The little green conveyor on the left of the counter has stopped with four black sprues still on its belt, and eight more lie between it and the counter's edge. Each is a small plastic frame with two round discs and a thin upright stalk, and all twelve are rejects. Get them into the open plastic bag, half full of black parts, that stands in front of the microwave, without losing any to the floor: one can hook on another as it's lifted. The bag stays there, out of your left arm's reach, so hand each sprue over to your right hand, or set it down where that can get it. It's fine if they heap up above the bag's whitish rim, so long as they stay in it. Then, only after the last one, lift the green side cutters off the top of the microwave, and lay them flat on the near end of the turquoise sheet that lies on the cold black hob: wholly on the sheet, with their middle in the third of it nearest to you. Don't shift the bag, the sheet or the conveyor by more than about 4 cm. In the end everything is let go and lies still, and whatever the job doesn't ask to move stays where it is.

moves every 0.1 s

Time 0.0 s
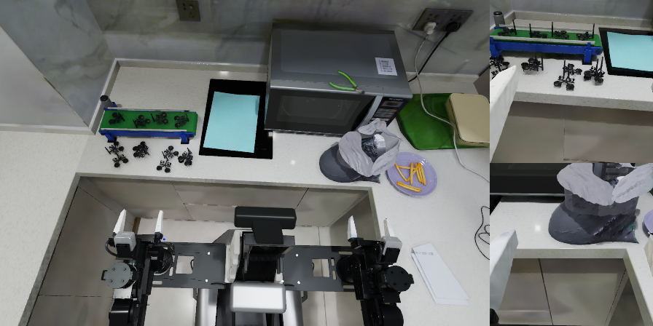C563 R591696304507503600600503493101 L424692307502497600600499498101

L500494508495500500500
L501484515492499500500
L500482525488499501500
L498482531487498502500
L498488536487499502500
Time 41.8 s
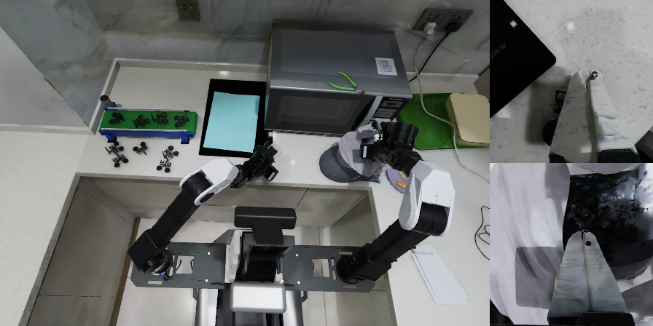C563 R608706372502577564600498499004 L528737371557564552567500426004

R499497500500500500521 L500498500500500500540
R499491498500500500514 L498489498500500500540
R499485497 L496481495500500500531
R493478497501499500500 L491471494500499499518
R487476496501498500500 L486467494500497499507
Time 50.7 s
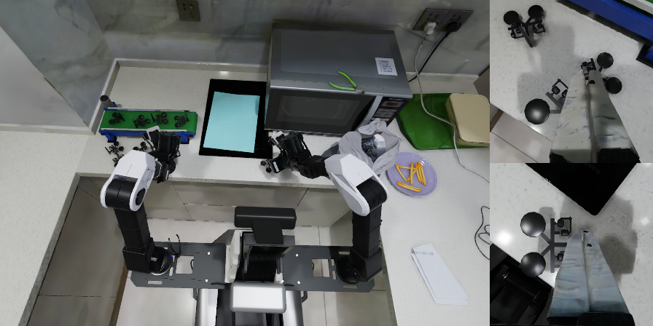C563 R527725371466577554585500553004 L419721377467564569590501543003

R525480501501505500497 L530501499500511500498
R529476501501506500497 L535500498500512499498
R531474501501507500497 L537501497500513499498
R531473502502507500497 L537500497500513500498
R531473502502507500497 L536500497500513500498
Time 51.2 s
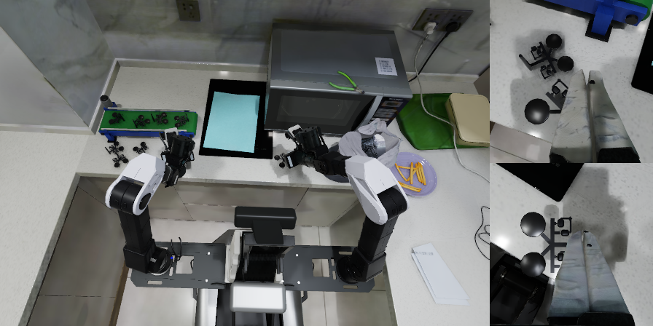C563 R540716371472577557589500545004 L435721377481564574597501524003

R531473502501507500497 L537500497500513500498
R531474501501507500497 L536501497500512500498
R530473502502507500497 L537501497500513500498
R530473502502507500497 L537501498500513500498
R530473502502507499497 L537501498500512500498
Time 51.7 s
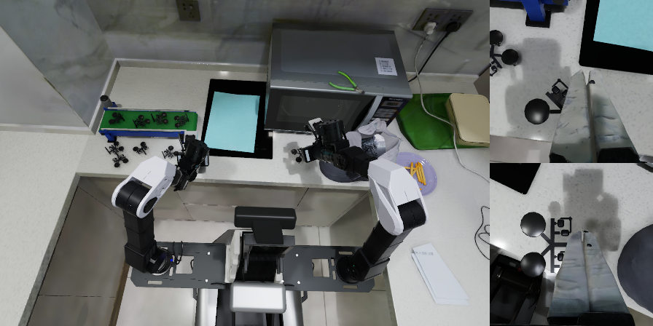C563 R556704370480578560594498534004 L454721374499565576600501500003

R531474502502507499497 L537503498500512500498
R532476502502507500497 L537502498500513500498
R534479502502507500497 L537503498500513500498
R536482502501507500497 L537502498500513499498
R537487501501507500497 L537503498500513499498
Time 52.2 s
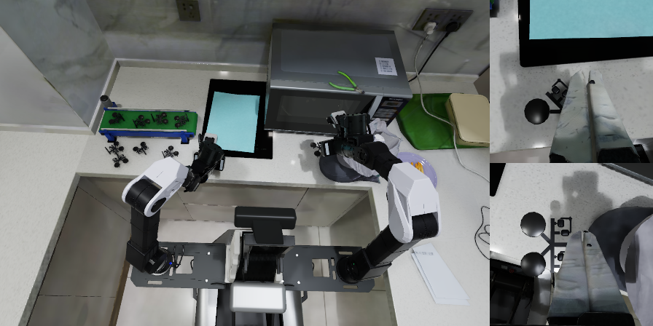C563 R571695370488577562597496524004 L471723373516566574598501479003

R538490501501508499497 L536503498500512500498
R538494500501508499497 L537504498500512500498
R538496501501507499497 L537504497500513500498
R539498501500507500497 L536505497500513500498
R539499501500508500497 L536505497500512500498
